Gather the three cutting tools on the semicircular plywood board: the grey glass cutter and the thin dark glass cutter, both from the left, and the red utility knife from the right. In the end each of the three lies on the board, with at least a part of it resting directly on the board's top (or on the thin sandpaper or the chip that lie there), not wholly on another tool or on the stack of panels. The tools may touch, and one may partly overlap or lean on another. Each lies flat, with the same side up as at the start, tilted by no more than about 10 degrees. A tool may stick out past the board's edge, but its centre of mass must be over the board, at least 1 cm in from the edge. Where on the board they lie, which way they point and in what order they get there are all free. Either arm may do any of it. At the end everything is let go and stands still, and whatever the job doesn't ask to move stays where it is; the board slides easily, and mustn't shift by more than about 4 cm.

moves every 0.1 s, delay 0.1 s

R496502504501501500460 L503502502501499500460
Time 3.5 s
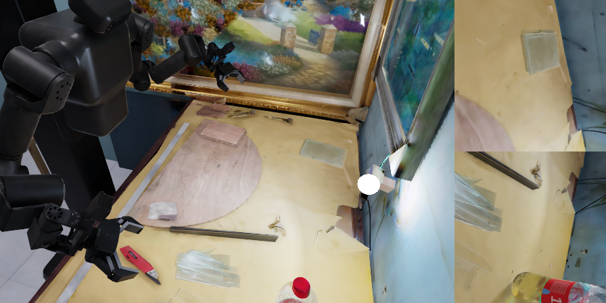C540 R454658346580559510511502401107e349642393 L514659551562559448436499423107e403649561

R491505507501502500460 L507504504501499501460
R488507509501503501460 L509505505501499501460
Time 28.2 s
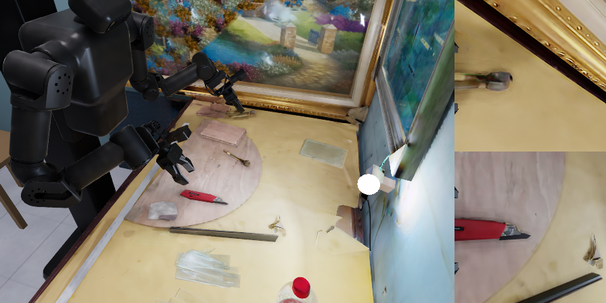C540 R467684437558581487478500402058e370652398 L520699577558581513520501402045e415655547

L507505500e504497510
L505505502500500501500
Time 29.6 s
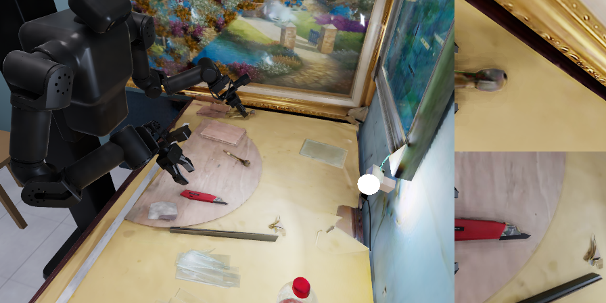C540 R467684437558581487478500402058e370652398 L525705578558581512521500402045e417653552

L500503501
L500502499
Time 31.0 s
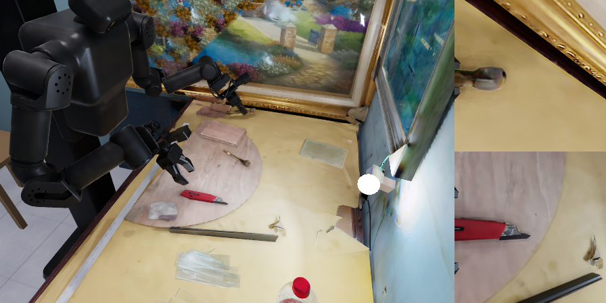C540 R467684437558581487478500402058e370652398 L524701576557581512519501402017e417653553

L490484481500507499490
L491492485500505500490
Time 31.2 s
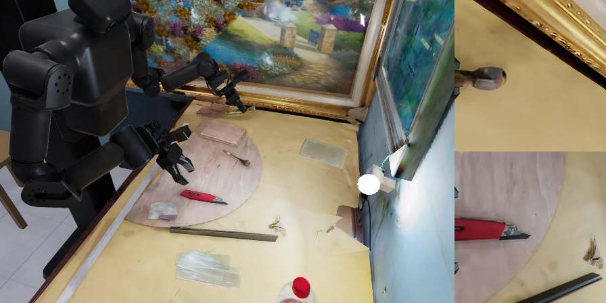C540 R467684437558581487478500402058e370652398 L523697573558581510516500401017e415653554

L492495486500505500490e489495511
L493495486500505499490e488494513
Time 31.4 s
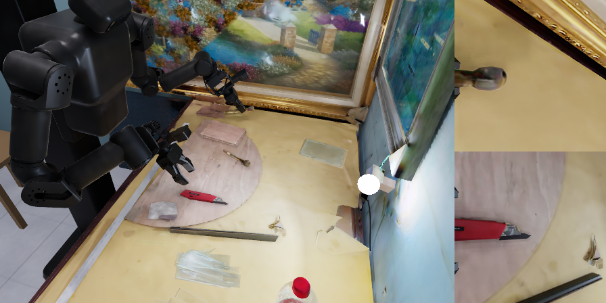C540 R467684437558581487478500402058e370652398 L520695569559581507511500401017e413652555

L494495492501504500490
L494496489500504500490
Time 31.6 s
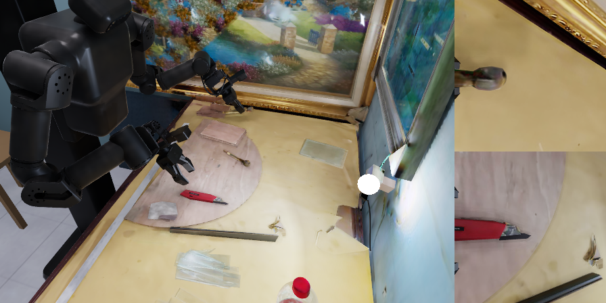C540 R467684437558581487478500402058e370652398 L519695567559580505509500400017e411651557

L494495488500505499490
L492496487500505500490
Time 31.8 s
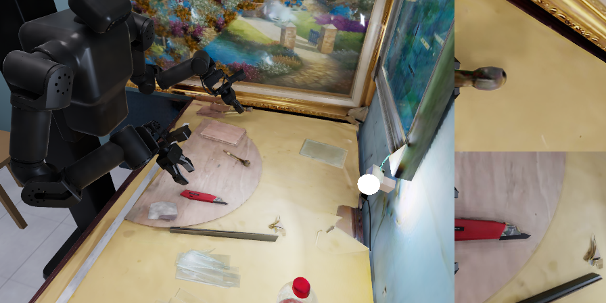C540 R467684437558581487478500402058e370652398 L518693565560580503505500400017e410651558

L493496487500505500490
L494497487500505500490e492493512
